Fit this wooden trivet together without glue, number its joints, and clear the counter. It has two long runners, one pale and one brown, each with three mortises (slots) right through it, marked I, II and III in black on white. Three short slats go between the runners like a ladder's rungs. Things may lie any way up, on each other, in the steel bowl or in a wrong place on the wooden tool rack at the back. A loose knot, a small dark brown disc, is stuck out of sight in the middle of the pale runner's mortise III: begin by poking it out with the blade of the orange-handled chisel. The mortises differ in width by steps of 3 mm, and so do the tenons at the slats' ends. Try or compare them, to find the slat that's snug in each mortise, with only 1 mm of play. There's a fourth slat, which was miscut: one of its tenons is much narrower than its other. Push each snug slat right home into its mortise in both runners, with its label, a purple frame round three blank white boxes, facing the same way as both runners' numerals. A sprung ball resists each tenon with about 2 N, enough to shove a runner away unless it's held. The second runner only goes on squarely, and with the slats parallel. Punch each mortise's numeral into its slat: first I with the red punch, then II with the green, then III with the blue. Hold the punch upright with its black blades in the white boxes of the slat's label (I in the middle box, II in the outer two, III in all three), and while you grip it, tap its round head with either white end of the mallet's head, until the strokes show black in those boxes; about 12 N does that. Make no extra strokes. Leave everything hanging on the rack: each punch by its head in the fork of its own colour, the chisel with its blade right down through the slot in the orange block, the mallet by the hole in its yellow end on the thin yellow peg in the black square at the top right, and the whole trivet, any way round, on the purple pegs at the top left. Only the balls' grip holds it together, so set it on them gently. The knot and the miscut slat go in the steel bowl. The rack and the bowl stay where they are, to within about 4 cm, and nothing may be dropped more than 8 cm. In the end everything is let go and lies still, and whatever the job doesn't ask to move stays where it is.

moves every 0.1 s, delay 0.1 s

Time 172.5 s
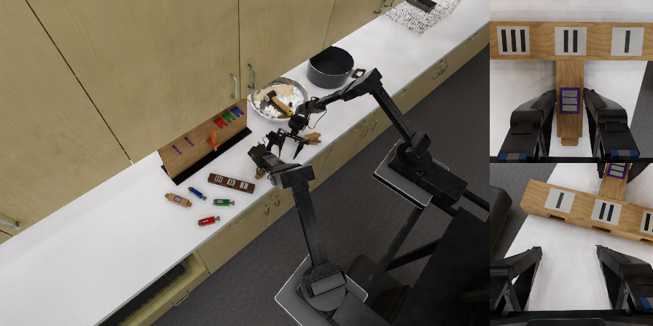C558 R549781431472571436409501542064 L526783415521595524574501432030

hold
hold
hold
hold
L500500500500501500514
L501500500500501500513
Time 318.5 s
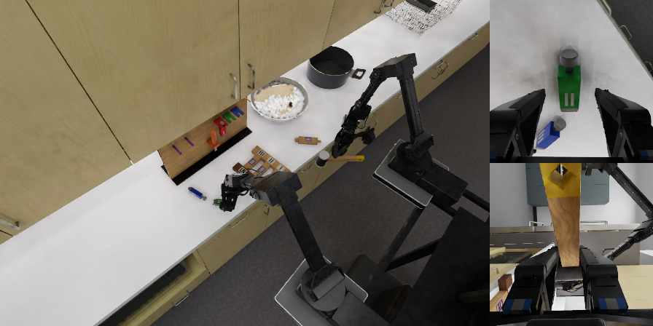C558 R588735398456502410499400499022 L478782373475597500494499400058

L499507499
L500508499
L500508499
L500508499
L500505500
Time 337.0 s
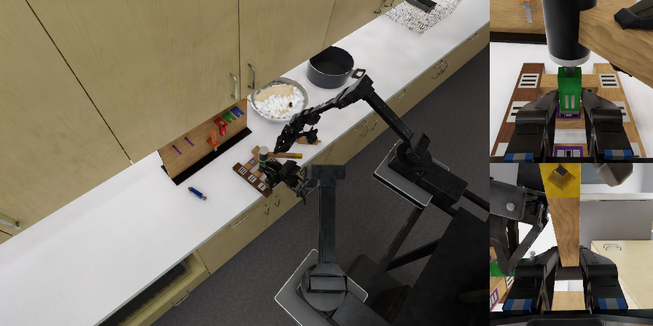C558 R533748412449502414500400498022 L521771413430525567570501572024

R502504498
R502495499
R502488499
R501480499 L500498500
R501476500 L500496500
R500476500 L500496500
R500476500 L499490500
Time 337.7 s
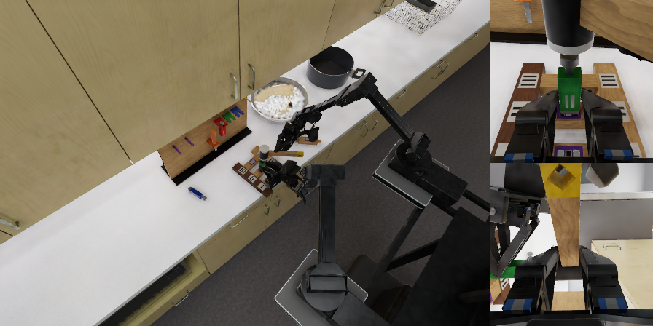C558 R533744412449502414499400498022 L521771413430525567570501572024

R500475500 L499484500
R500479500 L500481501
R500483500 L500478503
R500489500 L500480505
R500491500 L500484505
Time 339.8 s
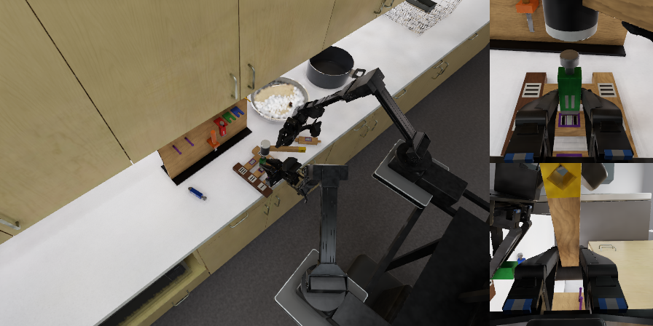C558 R535736411450503413498400497022 L521766413430525567570501572024

R538501518
R538501517502501499490
R540501513
R542500510
R544500508501501499490
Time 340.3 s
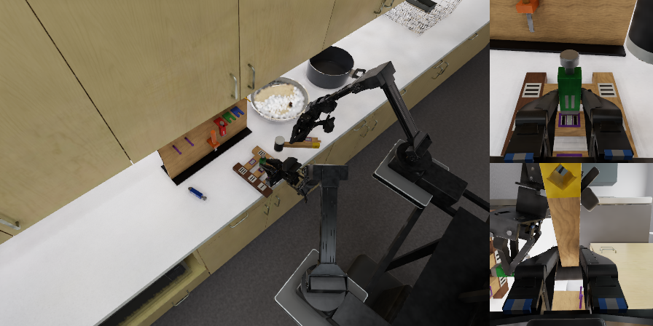C558 R550736416449505414498400495022 L521766413430525567570501572024

R533500507
R533500503 L497498504
R537499499 L494496509
R543498498499499500490 L491494513500501499490
R531500500 L492494511
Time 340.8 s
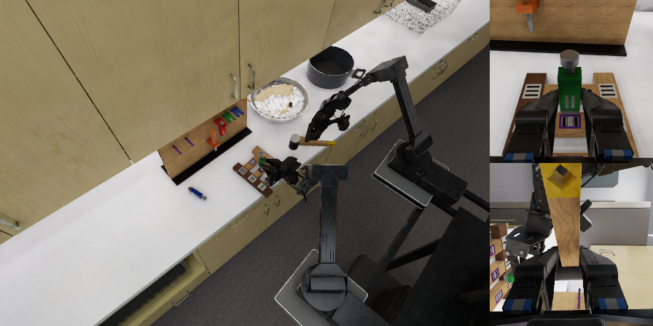C558 R565734417449506414497400494022 L520766413430526567570502572024

R526503492498500500490 L487487519
R526505482497500500490 L482482527501502498490
R525505480 L480481528501502498490
R520506483498500500490 L476478528502502499490
R514507484 L476476528
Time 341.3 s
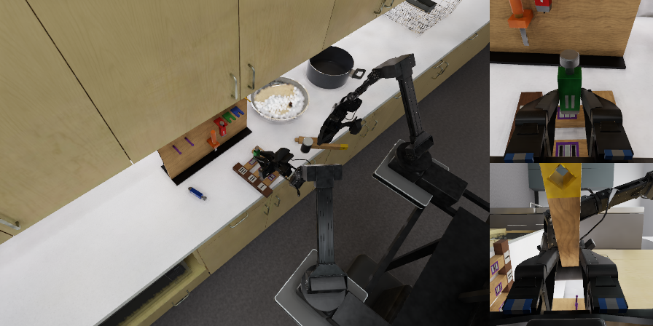C558 R575733412449504414499400496022 L513761421432528568571502570024

R512507483 L476472529502503500490
R509506488 L475470528502503500490
R505505493 L476470526502503501490
R503504496 L478472523502503501490
R503504497 L484477519502502501490
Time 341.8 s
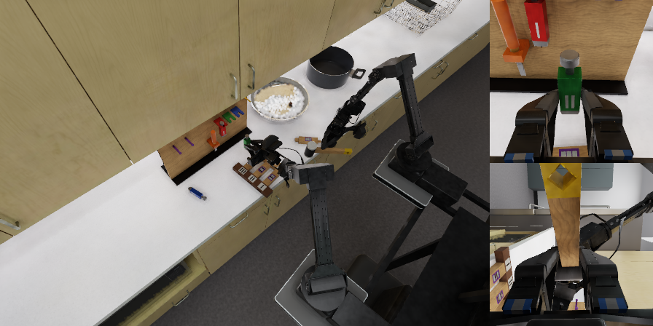C558 R578734408449503414500400496022 L503753430434528570573502568024

R504504497 L487479517502502501490
R503504497 L489482516
R503503497 L489483514
R502503498 L490484513
R502503499 L492486512502501501490
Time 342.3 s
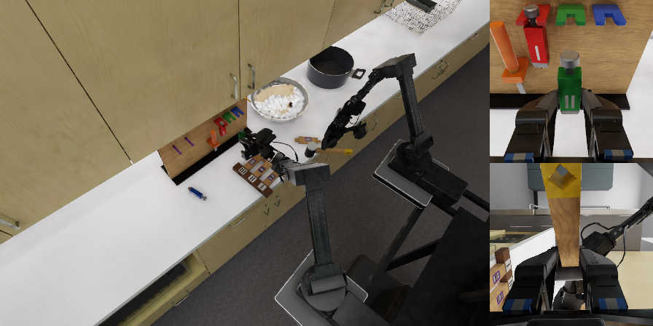C558 R578734407449503414499400496022 L498749435435527571575503567024

R501502499 L492487510
L493489510
L494491511
L493492510
L495496507
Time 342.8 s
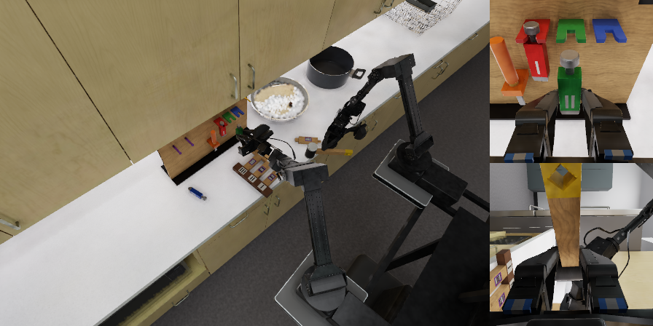C558 R579735407449503414499400497022 L496746438436526572575503566024

L497499505
L498501504
L498501503
L499503502
L499504501
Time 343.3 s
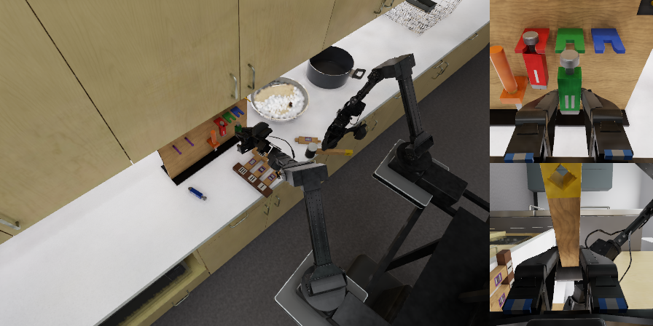C558 R579735407449503414499400497022 L495744439436525572575502566024

L499503500
hold
hold
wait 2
L500500502
L499499503
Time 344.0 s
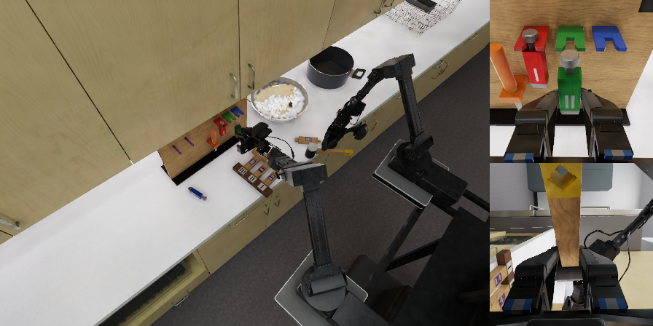C558 R579735407449503414499400497022 L494745439436525572575502566024

L497499505
L495499505
L495499504
L495499503
L496499503
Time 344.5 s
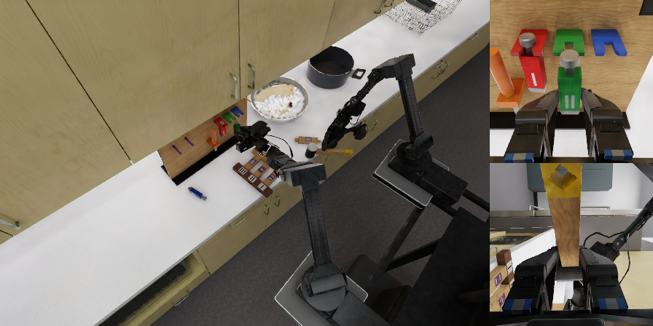C558 R579735407449503414499400497022 L493745441436525572575502566024

L497500502
L498499501
hold
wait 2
L498499501
L498499501
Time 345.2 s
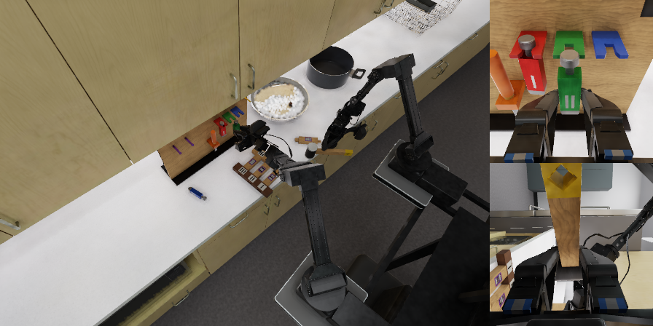C558 R579735407449503414499400497022 L493744442436526572575502566024

L498500502
L497501502
L497500503
L497500503
L498500503
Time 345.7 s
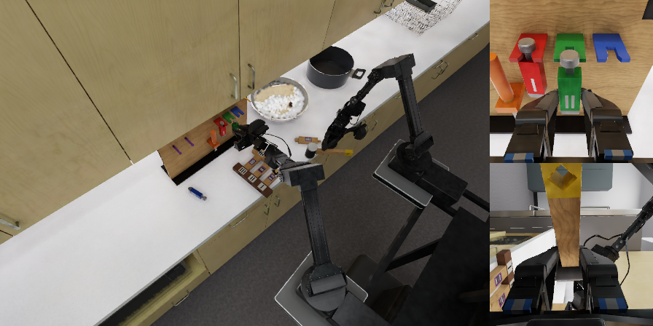C558 R579735407449503414499400497022 L491744443436525572575502566024

L498500503
L498500503
L497499503
L496499504
L495499506
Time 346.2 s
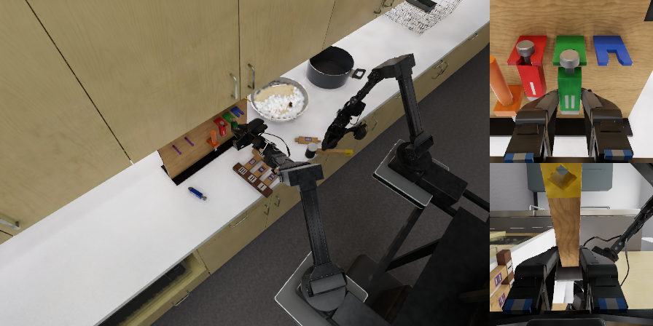C558 R579735407449503414499400497022 L490744444436526572575502566024

L496499505
L496500505
L495499506
L495498506
L496500506
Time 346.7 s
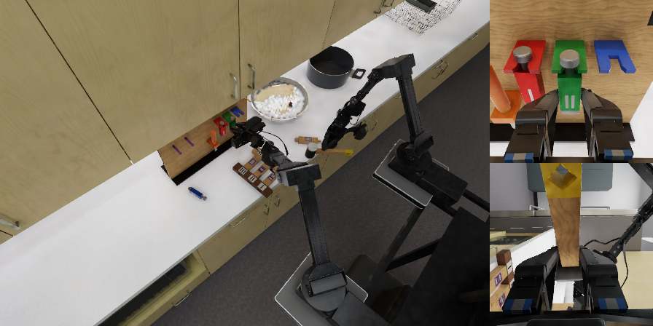C558 R579735407449503414499400497022 L488744446436526572575502566024

L495500507
L497499505
L498500503
L499501502
L500501502
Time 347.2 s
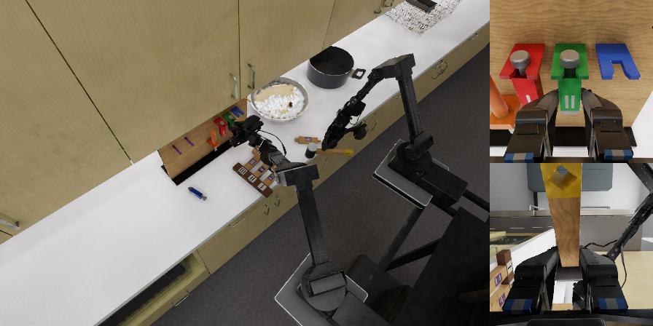C558 R579735407449503414499400497022 L487745448436526572575502566024

hold
hold
L500498501
L500498501
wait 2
L500499500500501500514
L500499500500501500512
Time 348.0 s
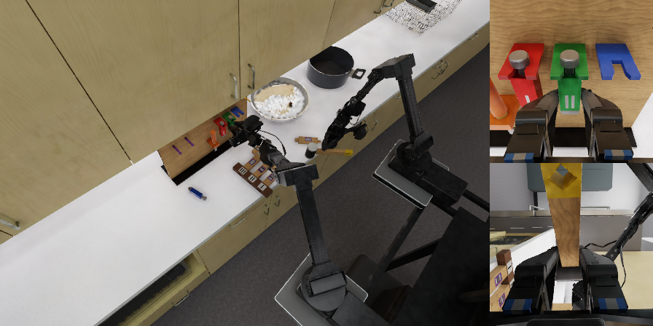C558 R579735407449503414499400497022 L487745448436526572575502566025

L499501500500500500509
L500500500
hold
hold
L505498494
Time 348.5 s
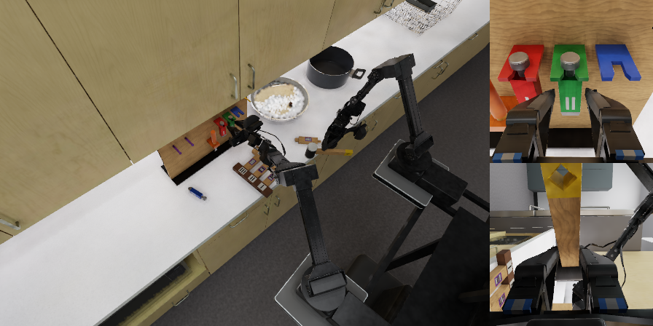C558 R579735407449503414499400497022 L487745448436525573576502566035

L510496490
L516492483499501501500
L521482481
L521481483496505506517
L517482487492508509517
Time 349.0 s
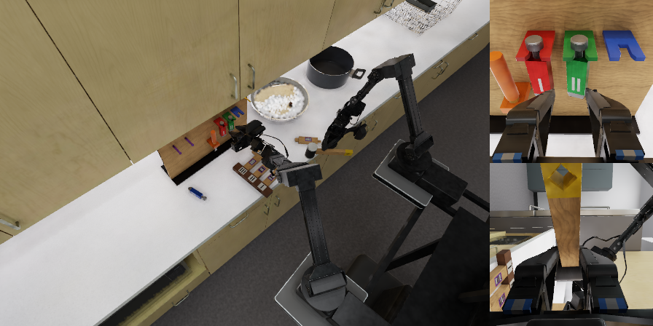C558 R579735407449503414499400497022 L490745440436527572576505565042

L510485490488510511510
L505487491487511512500
L502489491486511513500
L497490488485511514500
L496490486485511513500
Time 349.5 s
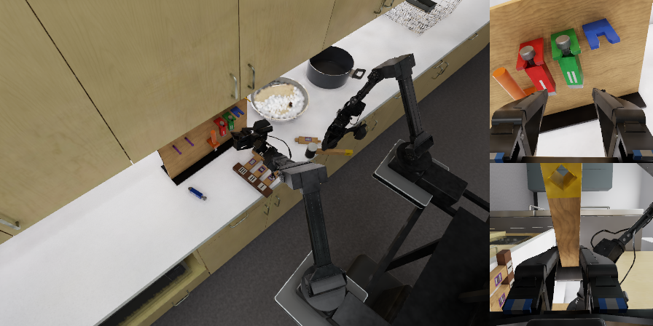C558 R579735407449503414499400497022 L493742437443530576582528550051

L497490486485511513500
L497491486485511513500
L498493486486511513500
L496497487486511513500
L494501487485511513500
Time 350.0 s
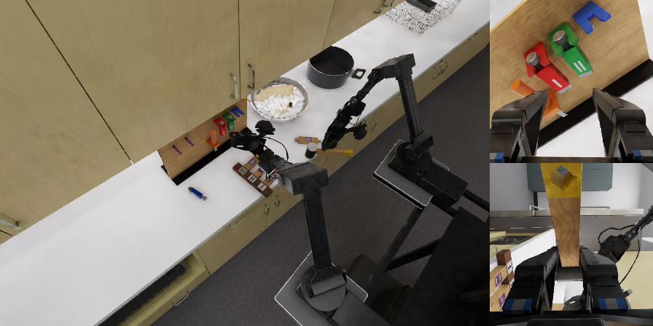C558 R579735407449503414499400497022 L492740431450537578579556524051

L493505488485511513500
L492507489485511513500
L491509490485511512500
L491509490486511511500
L491510489486511512500
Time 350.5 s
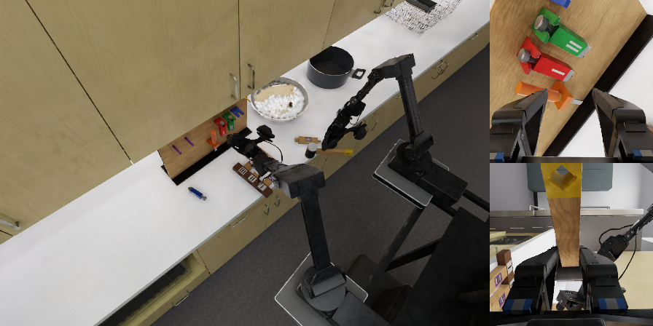C558 R579735407449503414499400497022 L488744427456546577568573495051

L489511488485511513500
L490512486485511512500
L489514485485511512500
L489516484485511511500
L490517484485511510500
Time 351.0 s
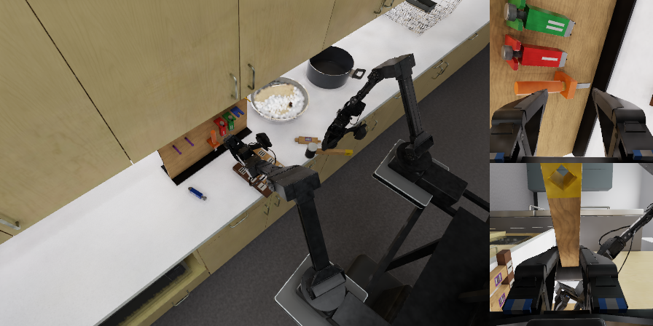C558 R579735407449503414499400497022 L483748423460554574548582467051

L489519482484511510500
L489520481483511511500
L490520480484511511500
L490521480484511509500
L490523478483511509500
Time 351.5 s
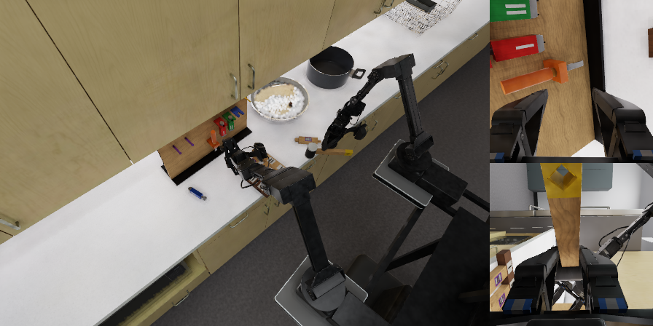C558 R579735407449503414499400497022 L479752417462561569526579444051

L489523477483512509500
L488523476483511509500
L487523475482512510500
L487522475483511509500
L488521475484511508500
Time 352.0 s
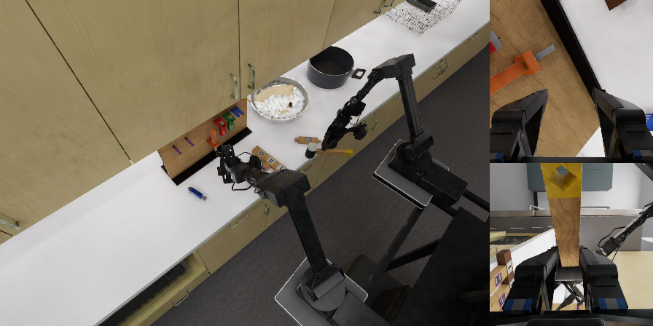C558 R579735407449503414499400497022 L473758409464571560500565424051

L488520474483511508500
L488521473482512508500
L488520473482512508500
L487519473483511508500
L488517473484511507500
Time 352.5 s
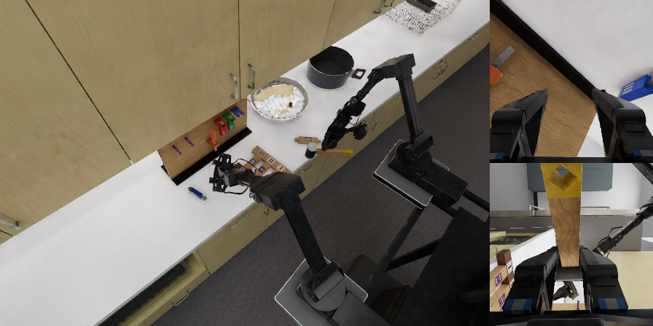C558 R579735407449503414499400497022 L467763399463579549476543413051

L489515476486510506500
L491515478487508504500
L496512485492504502500
L497511488493503501500
L498510488493503501500
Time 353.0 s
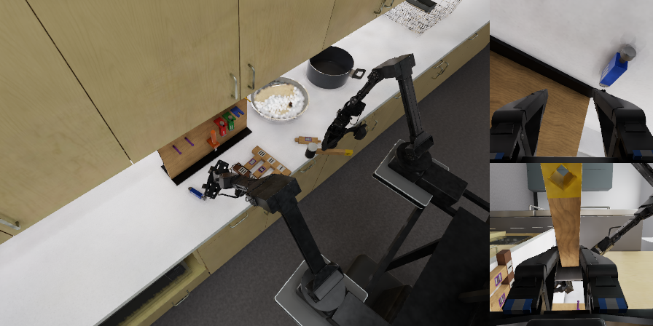C558 R579735407449503414499400497022 L462765392461583541462526411051

L497511487493503501500
L497510488494503502500
L497511488494503501500
L498511488494503501500
L498510488494503501500
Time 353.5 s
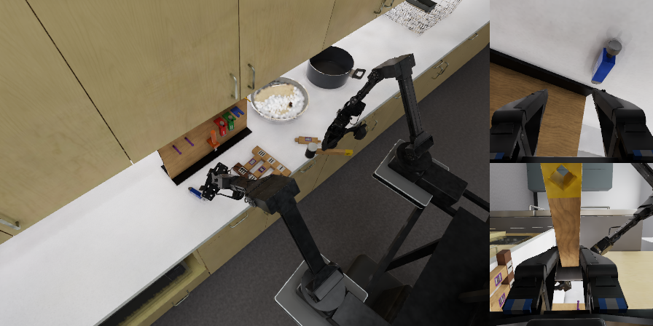C558 R579735407449503414499400497022 L460766389460584537456518412051

L499510490495502500500
L501510492497501499500
L503510494
L503508495
L503509495
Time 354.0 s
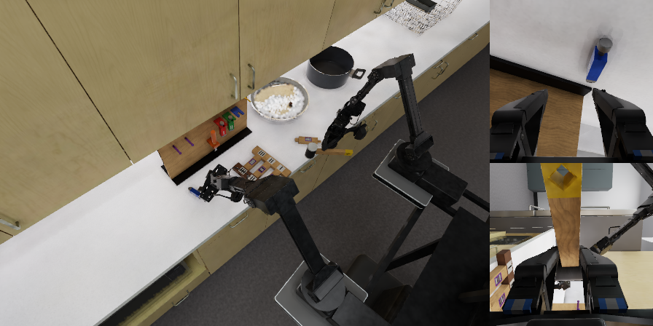C558 R579735407449503414499400497022 L459767387460584535453514413051

L503509495
L502508495
L502505496
L502503497
L502503498
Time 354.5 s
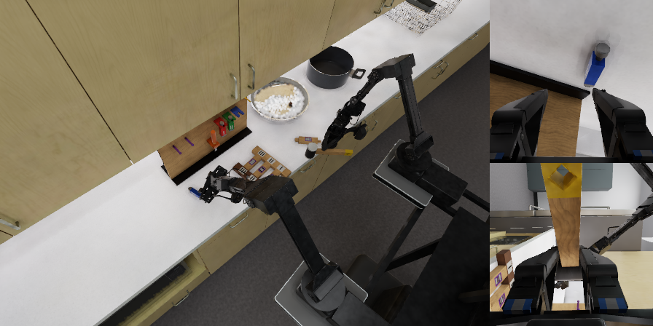C558 R579735407449503414499400497022 L459768386460585535454514413051

hold
hold
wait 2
L498502495496502501500
L495502492494504502500
L493502490494505503500
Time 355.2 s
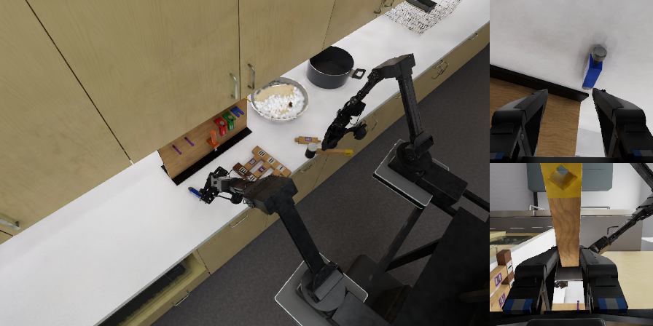C558 R579735407449503414499400497022 L460770385461586533452511413051

L492501491495504503500
L493500492496503502500
L495501493496503502500
L494500494496503502500
L495501493495504502500
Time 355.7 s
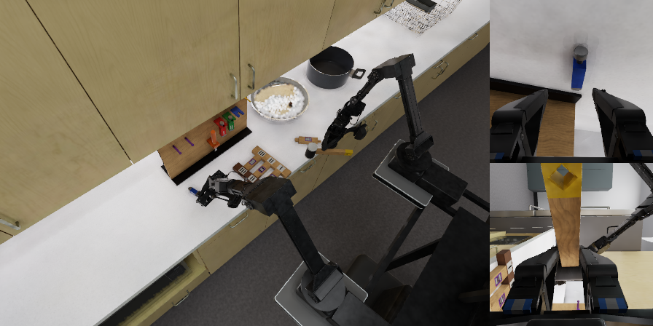C558 R579735407449503414499400497022 L457770381460587529447503415051

L495500495497502502500
L496499498
L498499501
L499499501
hold
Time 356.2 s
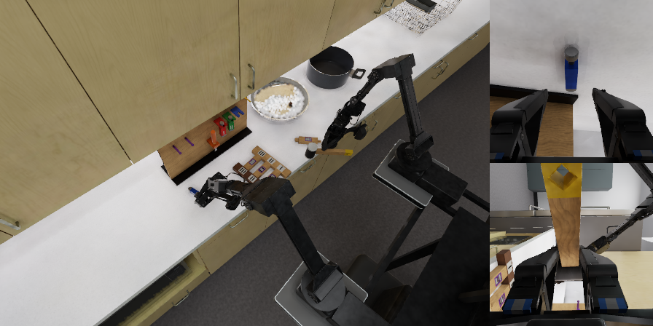C558 R579735407449503414499400497022 L456771380459587526445499417051

hold
hold
hold
hold
hold
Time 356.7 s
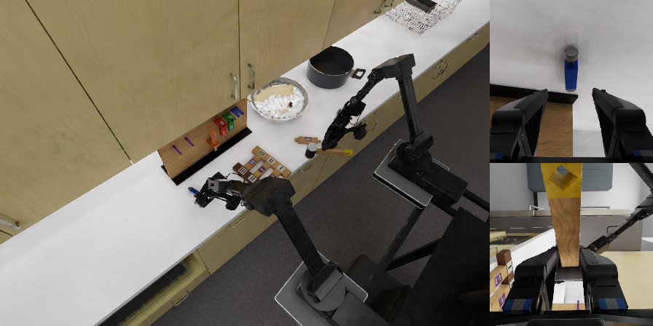C558 R579735407449503414499400497022 L456771380459587526445499417051

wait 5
L499512500499500499500
L498523499498500498500
L498520499
L495518500
L492517501
L492515501
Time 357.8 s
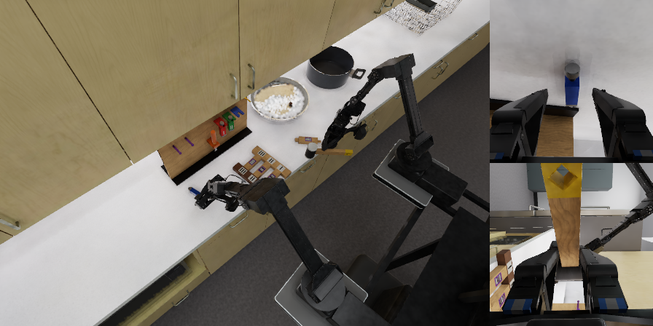C558 R579735407449503414499400497022 L455779381461589525445499417051

L491511502
L491508503
L491507503
L493505501
L491499502501500501500
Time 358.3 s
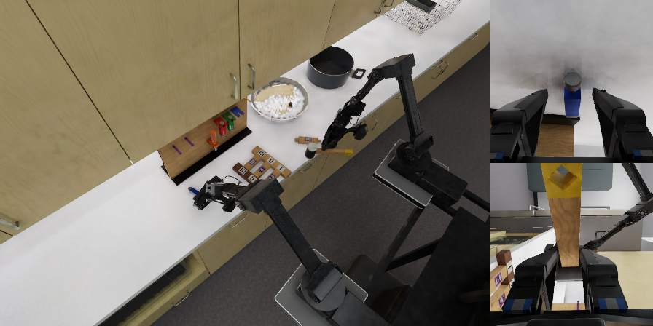C558 R579735407449503414499400497022 L453783382460588525445499417051

L490493505502500502500
L491493503
L494496501
L497498499
L497499499
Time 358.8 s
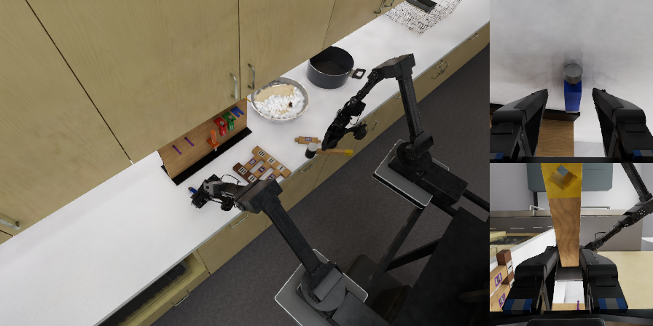C558 R579735407449503414499400497022 L451782384459587526445499417051

L497499499
L498499498
L498499499500500500460
L499498500500500500460
L500499500500500500468
L500499500500500500488
L500499501500500500490
